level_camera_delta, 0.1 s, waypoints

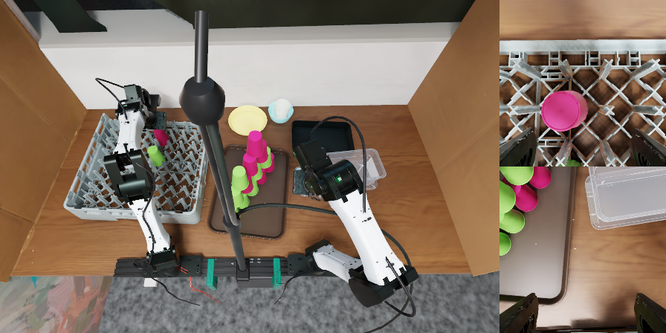R 162 711 362, 2 90 44, 100 1 -6, 60. L -384 837 708, 2 84 55, 100 1 -6, 60. Camera 1010, -1 86 51, 100 2 0

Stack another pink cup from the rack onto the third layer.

R500501500501500500501 L482541511498500498499
